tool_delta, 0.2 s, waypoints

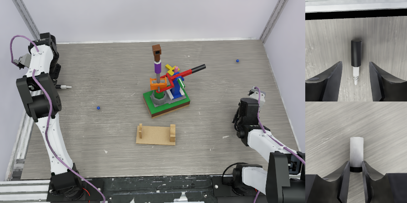R 369 920 467, 34 62 70, 90 0 -43, 19. L -462 900 641, -50 87 3, 3 -2 100, 43. Camera 959, -1 86 51, 100 1 0

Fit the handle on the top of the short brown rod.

R531495477500483493488 L487504537503501500501
